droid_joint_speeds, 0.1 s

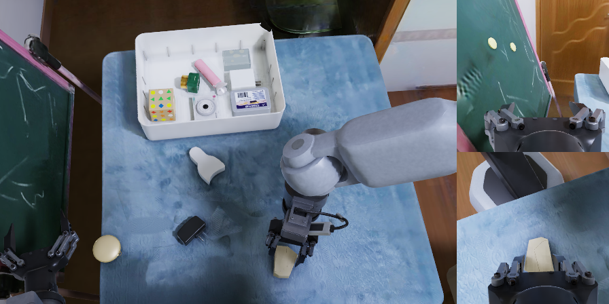R joints -145 -38 77 110 9 2 -55, 283 -180 19, -24 20 -95, 65 76 0, 47. L joints 77 -74 -30 -115 -14 25 -1, 535 219 132, 94 -13 -30, -14 -99 0, 90. Camera 127 22 1016, 39 -19 -90, -44 -90 0

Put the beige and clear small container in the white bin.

[0.00, -0.01, 0.00, 0.02, 0.00, -0.02, 0.00, 0.98, 0.00, 0.00, 0.00, 0.00, 0.00, 0.00, 0.00, 0.00]
